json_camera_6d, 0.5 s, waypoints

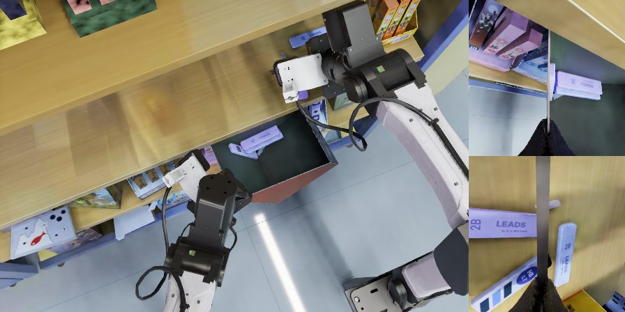R 147 -175 906, -19 -30 93, -31 -88 -35, 5. L -12 35 944, 16 -52 84, 69 -55 -47, 2. Camera 1470, 0 -25 -97
{"right": {"position": [0.147, -0.175, 0.906], "rotation": [-0.930, 0.360, -0.079, -0.313, -0.884, -0.347], "gripper": 0.005}, "left": {"position": [-0.012, 0.035, 0.944], "rotation": [-0.708, -0.654, -0.267, 0.688, -0.551, -0.473], "gripper": 0.002}}

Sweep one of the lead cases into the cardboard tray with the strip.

{"right": {"position": [0.125, -0.256, 0.930], "rotation": [-0.919, 0.383, -0.091, -0.322, -0.865, -0.384], "gripper": 0.000}, "left": {"position": [-0.012, 0.035, 0.944], "rotation": [-0.708, -0.654, -0.268, 0.688, -0.550, -0.474], "gripper": 0.000}}
